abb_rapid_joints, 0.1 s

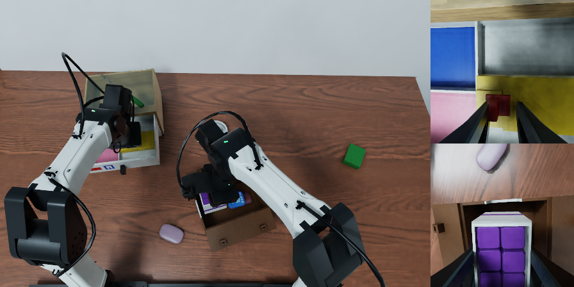R joints 37 102 84 -71 -17 -70, 238 -20 143, -16 23 -96, 95 29 -9, 44. L joints -6 105 82 -49 -8 -11, 413 240 130, 32 13 -94, 15 -98 -9, 27. Camera 18 -35 879, 46 1 -89, 2 -100 -1
T_ROB_R: MoveAbsJ [36.6,102.3,83.9,-71.4,-16.5,-70.4], vmax, fine, tool0;
T_ROB_R: g_MoveTo 43.7;
T_ROB_L: MoveAbsJ [-5.8,104.9,82.2,-49.1,-8.0,-11.3], vmax, fine, tool0;
T_ROB_L: g_MoveTo 27.0;

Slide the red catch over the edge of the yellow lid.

T_ROB_R: MoveAbsJ [33.4,98.2,88.5,-74.3,-16.4,-68.4], vmax, fine, tool0;
T_ROB_R: g_MoveTo 0.0;
T_ROB_L: MoveAbsJ [-6.5,102.7,79.3,-48.5,-8.0,-11.9], vmax, fine, tool0;
T_ROB_L: g_MoveTo 27.5;
